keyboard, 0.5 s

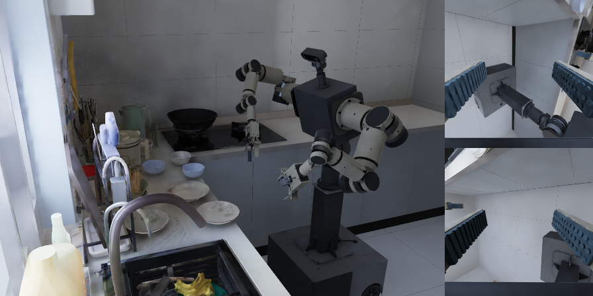R 148 699 1759, 0 77 -63, -31 61 74, 76. L 249 719 1468, -27 71 65, -27 -71 65, 75. Base. Camera 832, 0 34 94, 100 0 0

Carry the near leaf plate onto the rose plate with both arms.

R> d33 f19 s43 k4 e6 l11
